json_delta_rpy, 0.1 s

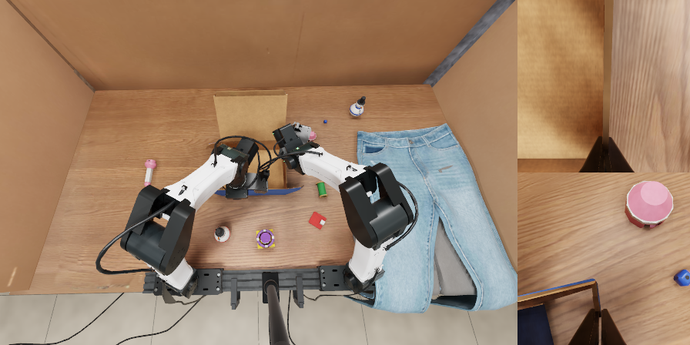R 431 -108 58, 56 -18 -81, -32 -95 -1, 3. L 279 95 61, -1 0 -100, -100 1 1, 2. Camera 43 25 826, 36 0 -93, -3 -100 -1

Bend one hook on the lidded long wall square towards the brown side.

{"right": {"position": {"x": 1.2, "y": -0.1, "z": 1.3}, "grip": 0.37}, "left": {"grip": 0.00}}
